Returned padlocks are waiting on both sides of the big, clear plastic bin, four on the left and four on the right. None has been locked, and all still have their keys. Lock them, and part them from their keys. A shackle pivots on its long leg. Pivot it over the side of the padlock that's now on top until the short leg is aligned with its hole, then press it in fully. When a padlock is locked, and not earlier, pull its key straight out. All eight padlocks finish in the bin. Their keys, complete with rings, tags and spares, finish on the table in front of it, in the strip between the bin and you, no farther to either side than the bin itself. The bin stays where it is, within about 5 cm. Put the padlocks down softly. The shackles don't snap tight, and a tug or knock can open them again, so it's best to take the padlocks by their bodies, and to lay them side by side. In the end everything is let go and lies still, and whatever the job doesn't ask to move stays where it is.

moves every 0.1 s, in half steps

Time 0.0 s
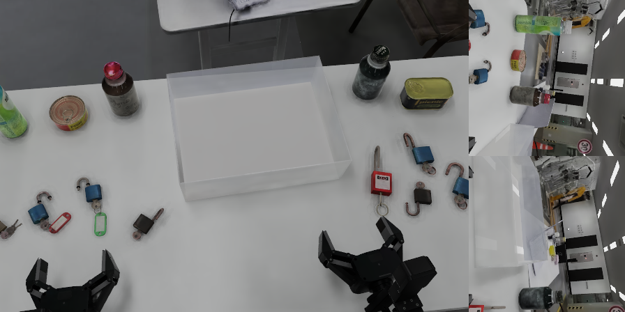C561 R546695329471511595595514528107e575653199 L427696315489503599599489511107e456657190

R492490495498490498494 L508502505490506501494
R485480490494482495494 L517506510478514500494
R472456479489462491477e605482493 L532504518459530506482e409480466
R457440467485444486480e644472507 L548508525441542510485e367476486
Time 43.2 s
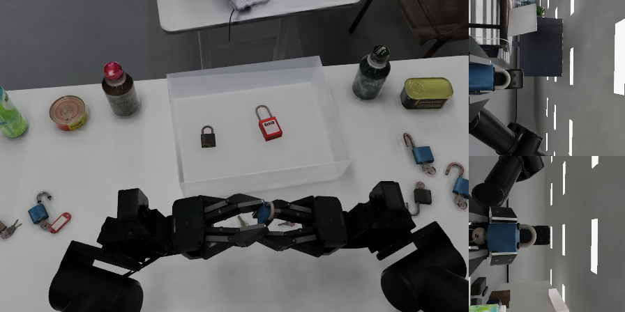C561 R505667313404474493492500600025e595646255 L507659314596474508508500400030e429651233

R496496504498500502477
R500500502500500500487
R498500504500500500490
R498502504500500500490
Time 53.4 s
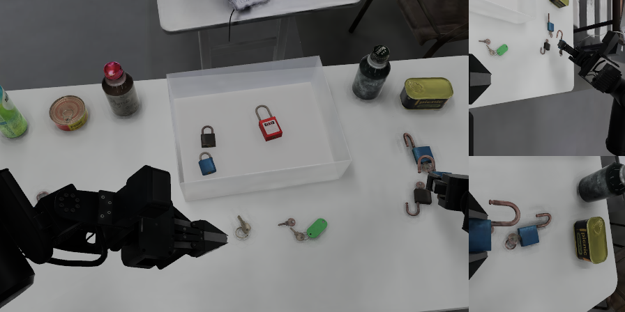C561 R590697346501579561600501496035e615642235 L491656303583556507508500400000e390606236

R384452453518432498490
R385452451518432500490
R382450453518432504490
R381450451517432506490
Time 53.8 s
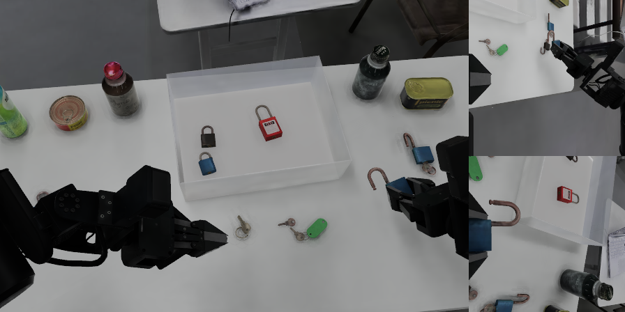C561 R569688338472571564592501539035e626633231 L491656303583556507508500400000e390606236

R382450453517432508490
R382450453515432510490
R382446457513432511490
R382444459513432513490
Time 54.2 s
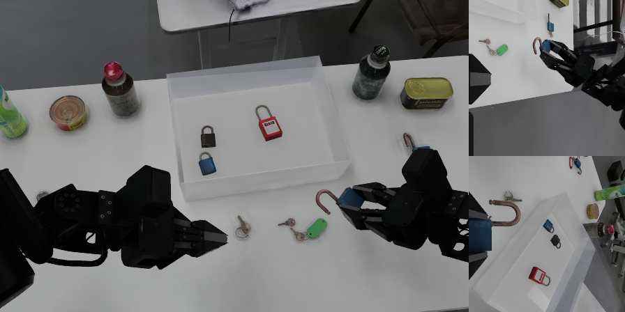C561 R540676326433560543555502583035e630626237 L491656303583556507508500400000e390606236

R381442461512434515490
R383444461510434517490
R383442463508436519490
R389444468506440519490
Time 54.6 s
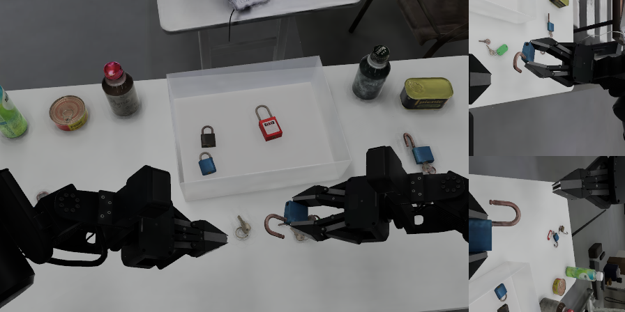C561 R517666316413549507509501600035e624629248 L491656303583556507508500400000e390606236

R418456479504456515490
R447470490503472510490
R476486497502488504490
R490492501
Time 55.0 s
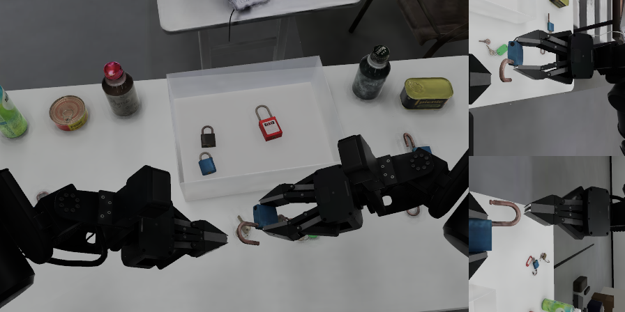C561 R508661314410544492492500600035e618632255 L491656303583556507508500400000e390606236

R498496502
R498496500
R498496500
R498496500
R498496500
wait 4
L522518500502498500500
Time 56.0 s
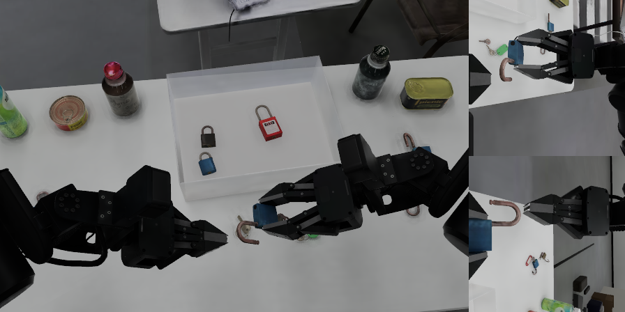C561 R507661314410544493492500600035e617632256 L492657303582556508509501400000e390606237

L544538499
L549516495
L540486500
L537458512
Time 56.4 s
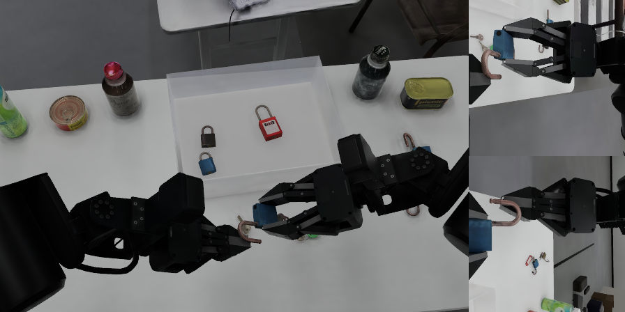C561 R507661314410544493492500600035e617632256 L499660303582557508509500400000e393610241

L536446520
L524454539
L511470551
L496492560
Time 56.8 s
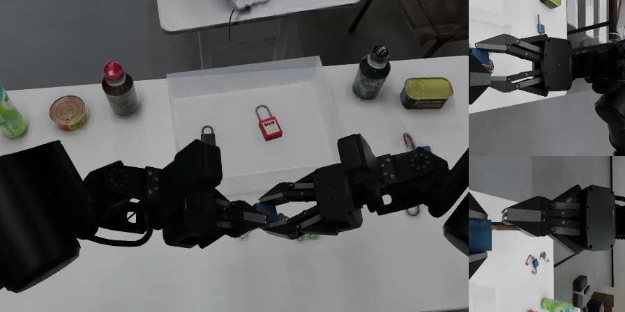C561 R507661314410544493492500600035e617632256 L504653310582556507508500400000e397610248

L489502565
L487506543
L492506517
L491504505
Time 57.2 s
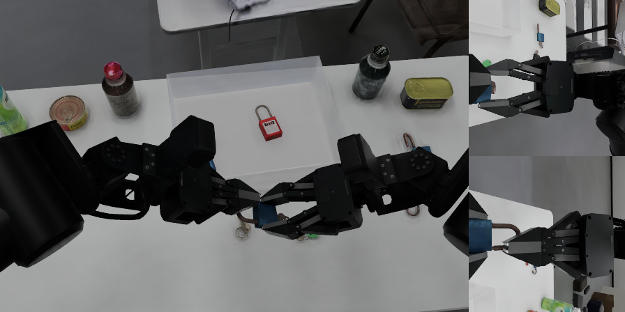C561 R507661314410544493492500600035e617632256 L503653317583556508509501400000e399610251

L490502501
L477486493
L461470488e477486471
L463486486e479494468
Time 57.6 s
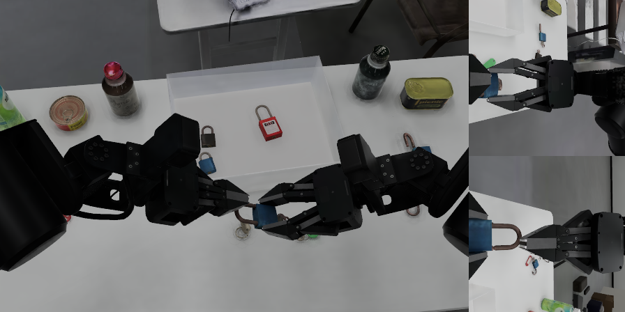C561 R507661314410544492492500600035e617632256 L499650315582556507509500400000e396609248

L476512481
L500526486
L514524498
L518516500
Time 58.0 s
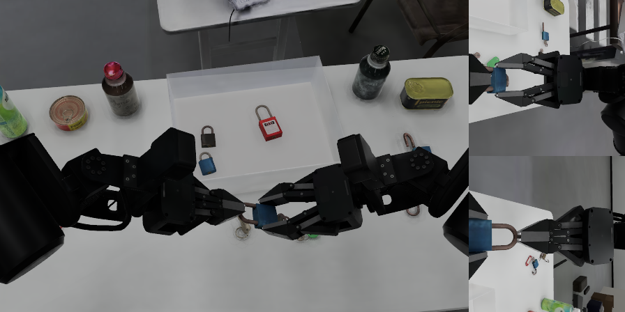C561 R507661314410544492492500600035e617632256 L497654313582556508509501400000e395610245

L514512500
L508506501
R496498498 L504504498
R496496498 L494500495
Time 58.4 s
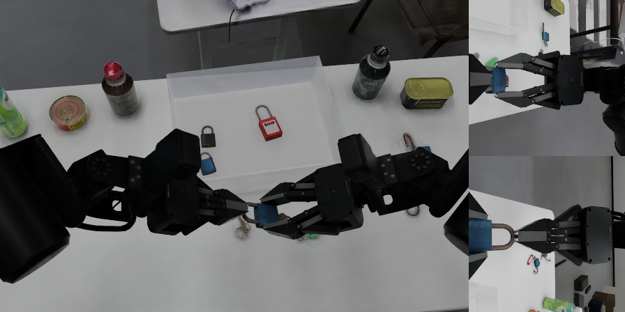C561 R508661314411544493492500600035e618632256 L498655314582556508509501400000e396611246

R496496496 L485496494
R496498498 L468506495
L458514496
R504506502 L470512499
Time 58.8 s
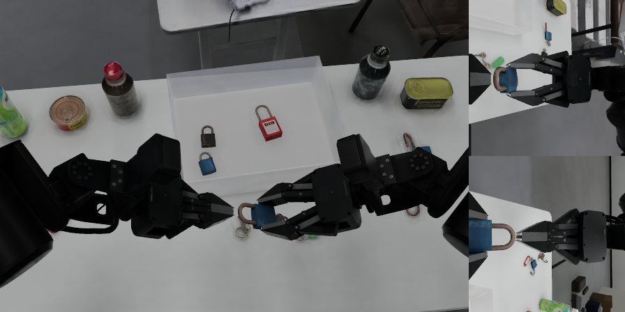C561 R507660314410543492491500600035e617632256 L493656313582556508509501400000e394610243

R504506502 L490506499
R504504500
R502504500
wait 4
R498500500499500510490 L494504499501498486514
R496498500498500520490 L492508497501498470508
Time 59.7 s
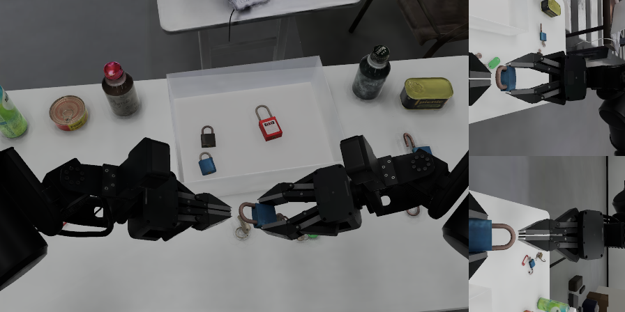C561 R507660314408539492491499600035e617633254 L492656312587549509509502400005e394612241

R492500499497500530490 L488520499500498462515
R490498499496500538490 L492520499501500458510
R490502497494500542490 L508540499501500454525
R490500499494502542490 L522556502501498452520
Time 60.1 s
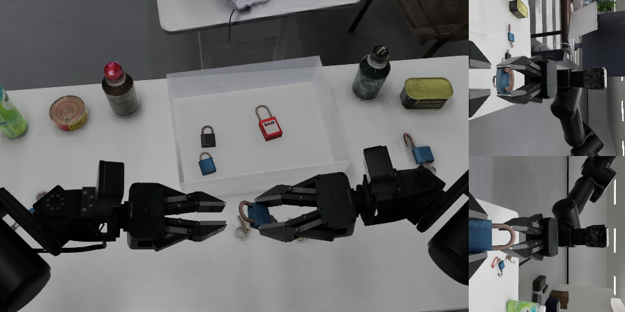C561 R505660314402516491491499600035e612639250 L492658313597523509509503400023e396620238

R488500501494502542490 L528566499499500452512
R488500501495500544490 L530564501501500454500
R490500501496502540490 L526548505501498456500
R492500503494502534490 L520532504501498458500
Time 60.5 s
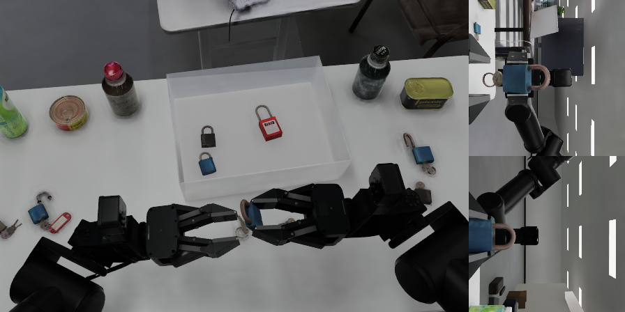C561 R503659313402483491491499600035e599648247 L497670313598484508508501400034e417641240

R494498503495500524490 L515514506501498472500
R494498503498502518490 L515504506500498482500
R498496504501502510490 L523490507501498490500
L540490506
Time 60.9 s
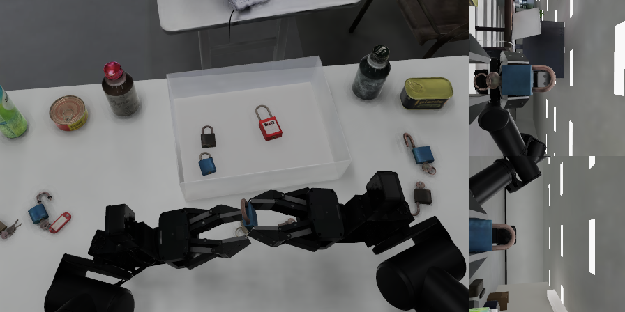C561 R502659313404473492492500600035e592651246 L500670313596473509510501400034e427646241

R502496502 L534488504500500500495
R502496502 L526488503502502500495
R500496502 L514492503502502500474e510506499
L506496503500500500476e508506497
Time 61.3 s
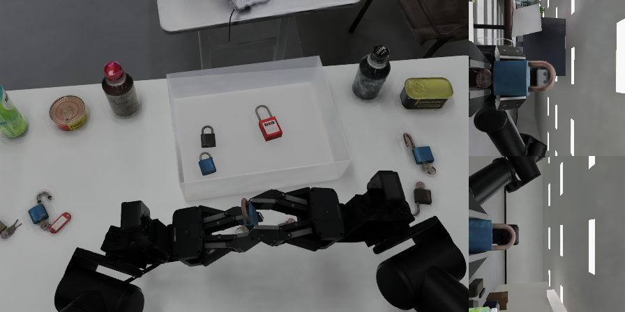C561 R502659313404473492492500600035e592651246 L506669314596474508509501400021e428647242

L500498504500498498486
L500500502500500498488
L500502502500500498488
L502504502500500500488
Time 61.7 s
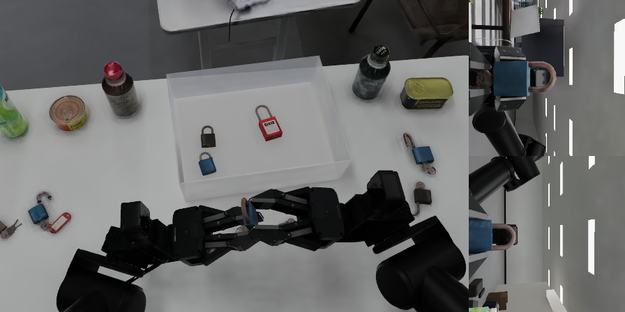C561 R502659314404473492492500600035e592651246 L506669314596473508509501400020e430648242

L506518503
L508530501
L512536503
L512538505
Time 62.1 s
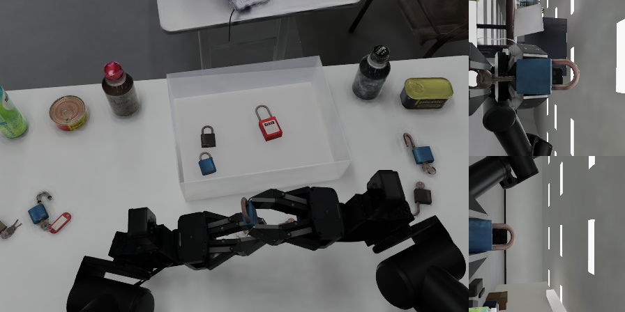C561 R502659314404473492492500600035e593651246 L508676313596473508508501400020e435649243

R507506511499508492490 L505532507
R512512521500518484490 L497524508500498502490
R528526539498536466490 L485530508497496524490
R536538556495552451490 L477540510495496544490
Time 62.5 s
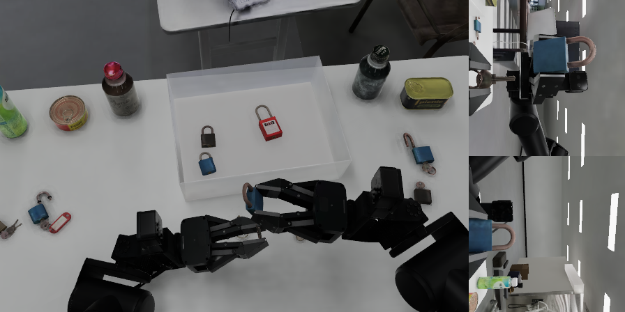C561 R505663322401491514514501599035e601648243 L507683315598485511511500401020e435647244

R548540559490558445490 L463538506495498566490
R546538559484558446490 L463532508493500580490
R544534559477558449490 L457520507493500582490
R542532563471560451490 L461518510493498582490
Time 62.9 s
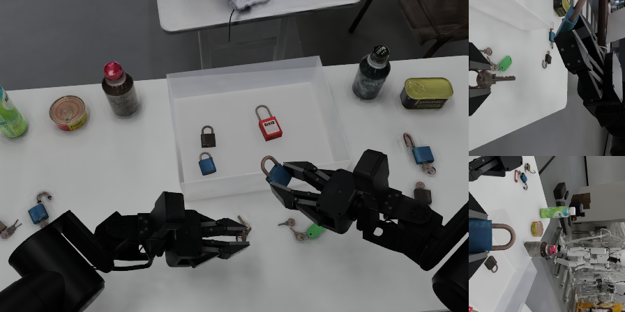C561 R516674337424535554559501581035e611643241 L499694316589543512514499401020e410632245

R540528563464558456490 L465516510491500582490
R537520570464560462490 L468514515491500582490
R536516576459560467490 L486520517495500566490e534480562
R534518578454560475490 L508530517494500552490e558502561
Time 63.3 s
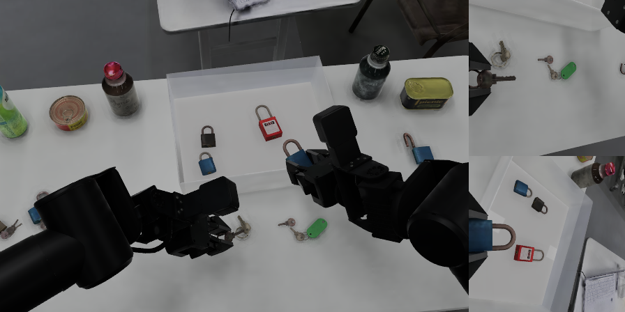C561 R526683350469572562589499546035e592647253 L492701318553584509516500401020e410624254

R534522580454560483490 L535552508495500526490
R528532575451560489490 L553562508499502506490
R515558566462542496490 L540566500
R502578561478524502490 L537556496
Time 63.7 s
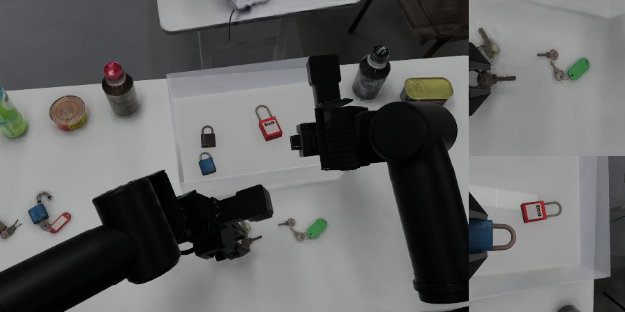C561 R532693365494589545599501512035e566641270 L500712320547588508516500401020e421628260

R509596547488512497490 L522534500
R498598536e511460545 L512518497
R503580525e512466538 L504506500
R516562518499500494490 L504504500
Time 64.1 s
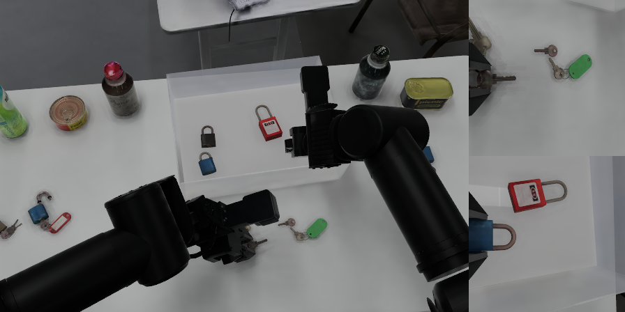C561 R531711372496591542600501508035e566634279 L502716320547588508516500401020e424630260

R507534513
R504518504
R502506502
hold
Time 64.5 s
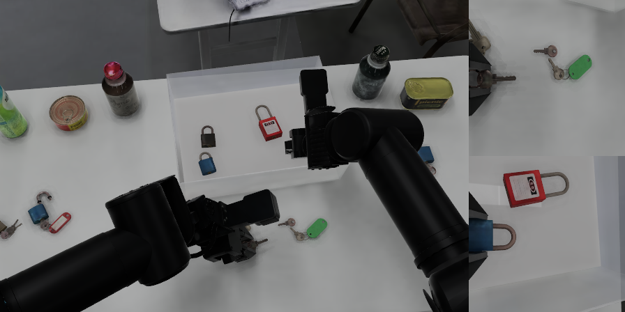C561 R532714373496591542600501508035e565631281 L502716320547588508516500401020e424630261

hold
hold
hold
R502500498500498500514 L500500498500500500516
R502500500500498500509 L500498498500500500516
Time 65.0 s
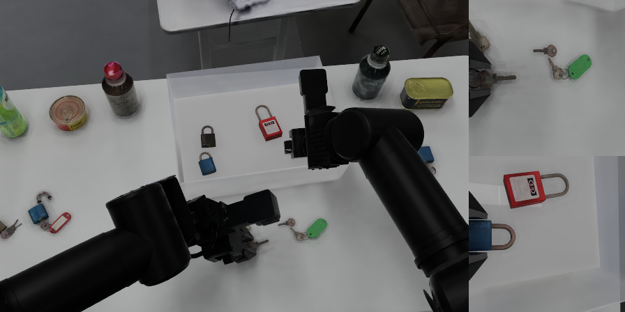C561 R531714374496591542600501509037e565631281 L502716320547588508516500401022e424631261

R502490496500500498506 L498486500500500500512
R503480490 L494476501
R500446480e540520482 L481452506502494500500
R505420470e549524477 L471436507502488500500
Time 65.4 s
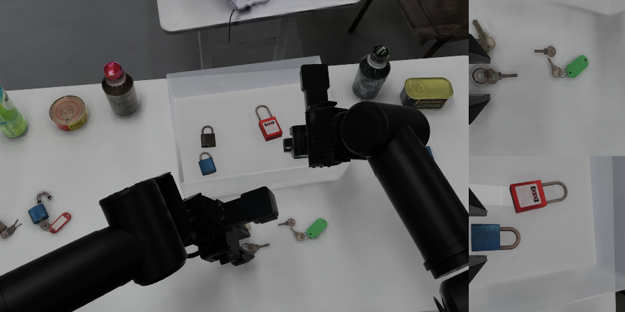C561 R532706370497591541600500508043e569634278 L500710319546588508519499402034e420629259

R510402461504494500500 L434448515502466500500
R502394448504490502500 L406466518502448498500
R495408431512468503493 L380488513500436498505
R482422420519446508493e601518459 L374496513500430498505
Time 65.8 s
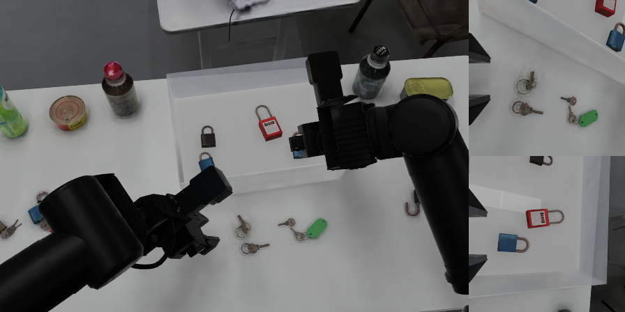C561 R530684359486588546597502526040e580639271 L480704323540588527556501417036e410629249

R484442402523430509487e651492462 L368500510498428498506
R487452396525420507490 L368500510498428498500
R484454390525418511485 L368500512500428500500e498540425
R482452387523418514489 L368500510500428500500e511544431
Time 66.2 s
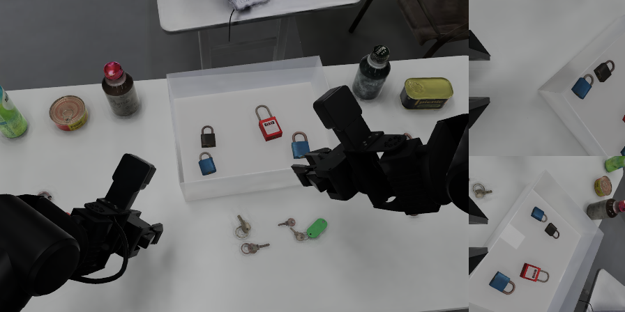C561 R525673342455577545573502569026e607634265 L456703326522588543587502451040e407634236

R483454381518418516485e627410459 L375502507500428496500
R483454381514418520490 L370502508500428496500
R484456390508422521490 L370502510500428496506
R485460396504426521494 L370502510500426498506
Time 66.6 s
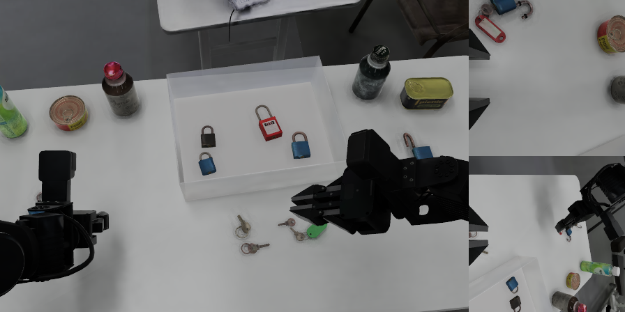C561 R519660315421561510512500599008e628617257 L426703329495587549600501509044e412642227

R490472426502448516491 L376502511500428498506
R497486457501468508495 L382502511502432498500
R500496480500484504500 L408514514502448498500
R500500496 L436526517502464498500
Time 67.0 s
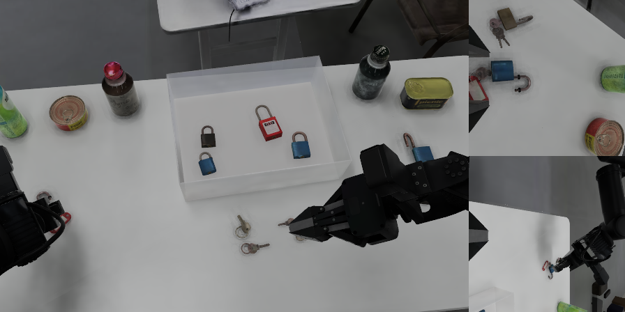C561 R518657307417555493491499600000e630615256 L404706331475587543587500550048e418646228

R502502496 L464524514502482498500
R500502496 L487518509
R500502496 L497508506
R500502496
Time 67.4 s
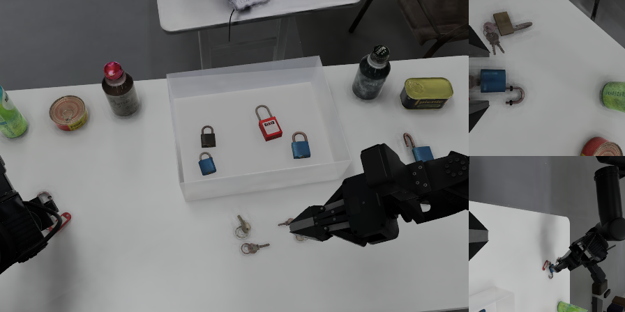C561 R518657308417555493491499600000e630615256 L401709332473587542584500554048e419646230

R500502496 L500496504
R500502496 L500496504
L500496504
hold
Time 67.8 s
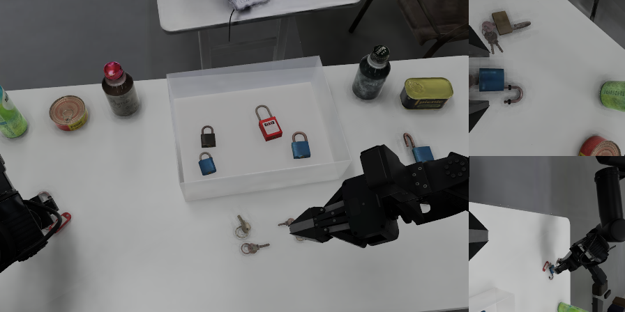C561 R518657307417556493491500600000e630615256 L401709333473587542584499554048e419646230

hold
hold
L497514508
L495530513
L494532515
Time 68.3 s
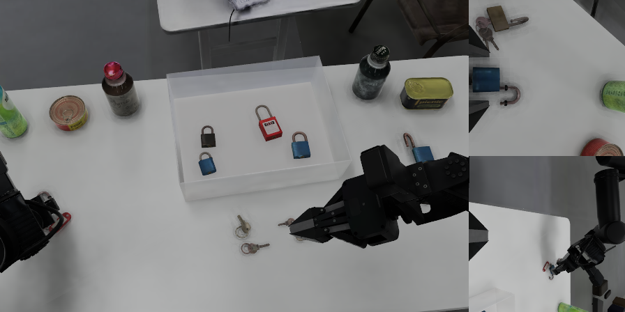C561 R518657307417556493491500600000e630615256 L400712334473586543584499554048e419646232

L492528515
L495518512500500500493
L497510506498500500493
L500504502500500500472
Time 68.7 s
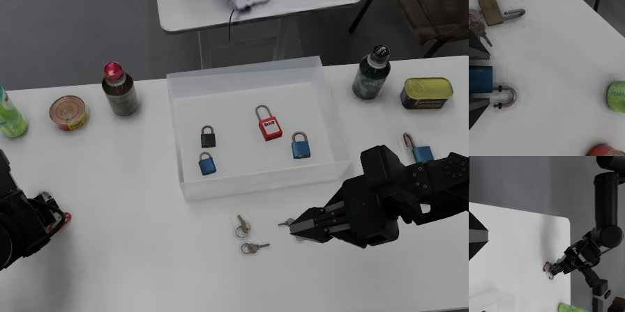C561 R518657307417556493491500600000e630615256 L398716336473587542584500554038e420645235

L500500502500500500475
L502502500500500500484
L502502500500500500488
L502490498500500500488
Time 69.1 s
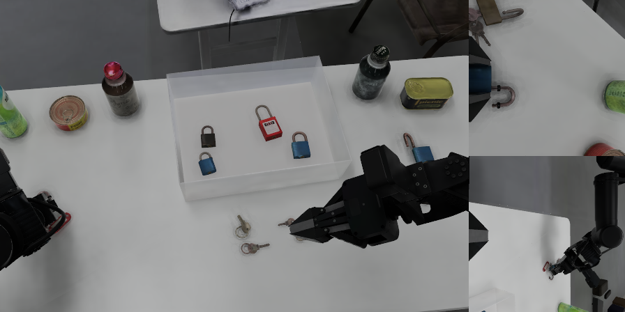C561 R518657307417556493491500600000e630615256 L399716337473587542584500554030e419645235

L502478498500500500488
L510452497502508502490
L523432494504516504490
L556432488512534505490
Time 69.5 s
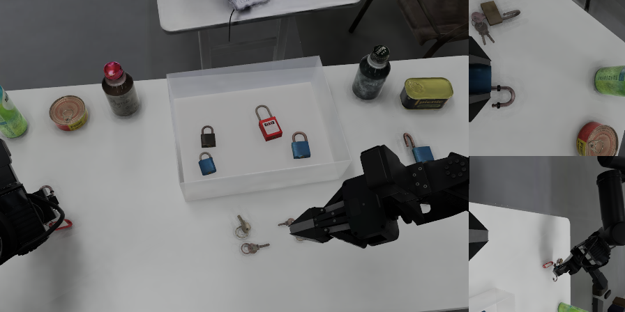C561 R518657307417556493491500600000e630615256 L402708336475586544587500549030e418645232

L585440481515550506490
L606452469515560508490
L612452470517566506490
L614454468518566504490
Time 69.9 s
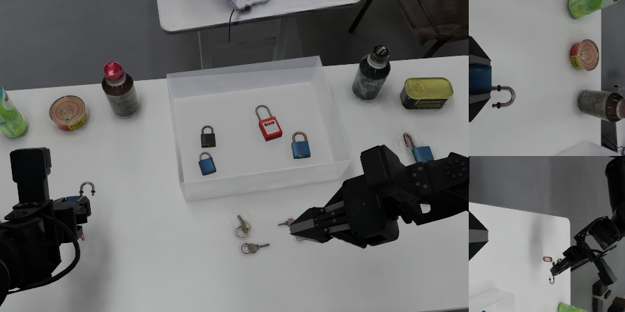C561 R518657307417556493491500600000e630615256 L426694332500577564600498502030e408640220

L610454468518564504490
L614454466516566500490
L614452468517566496490
L612450470517566494490
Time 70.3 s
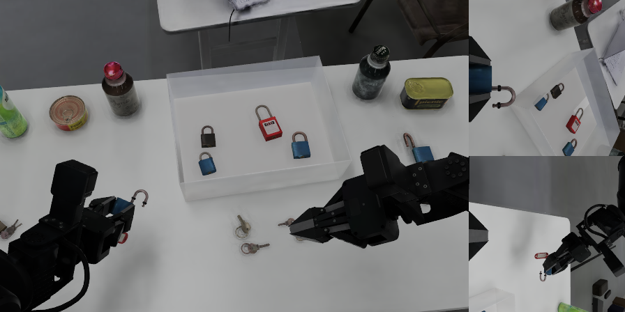C561 R518657307417556493491500600000e630615256 L451683326535568565589499454030e399632216

L614450470517564494490
L611448474515564492490
L614446472513566487490
L611444478514564485490
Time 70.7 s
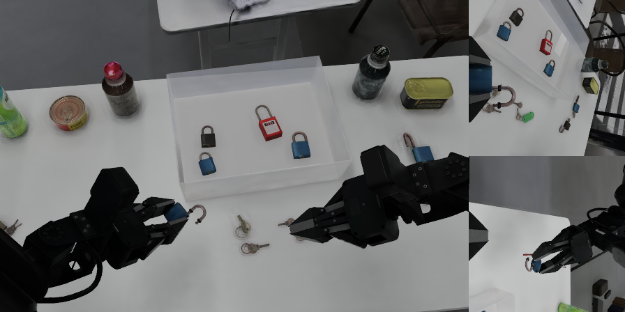C561 R518657307417556493491500600000e630615256 L476673319568557546556499417030e397628221

L613446478512562485490e527522551
L611446482510560483490
L606446483508558481490
L575460492505540488490
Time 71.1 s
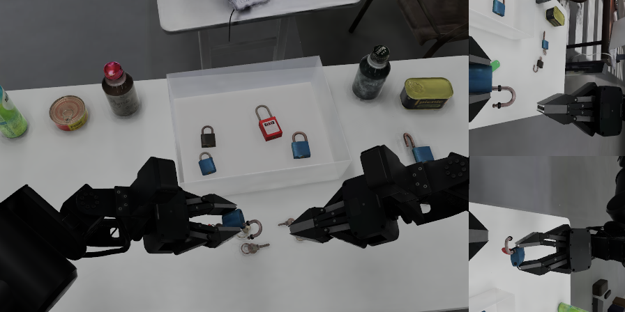C561 R518657307417556493491500600000e630615256 L497664313588546514516499401030e403632232

L549472497503524492490
L522484500502512496490
L506494503
hold
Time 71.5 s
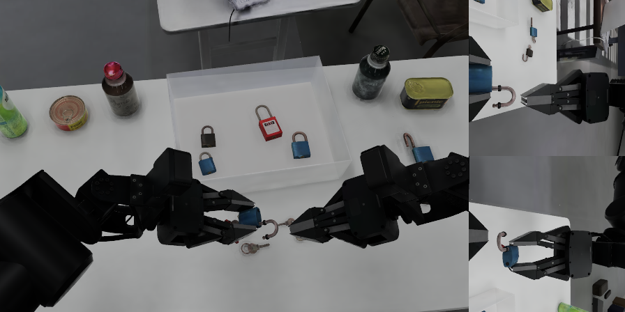C561 R518657307417556493491500600000e630615256 L502661313589544507508500400030e406633237

hold
hold
hold
hold
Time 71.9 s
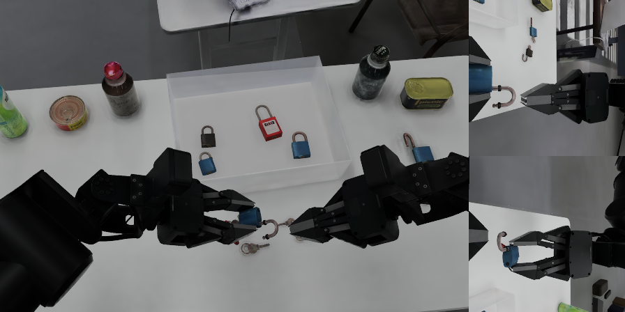C561 R518657307417556493491500600000e630615256 L502661313589544507508500400030e406633237

hold
hold
hold
hold
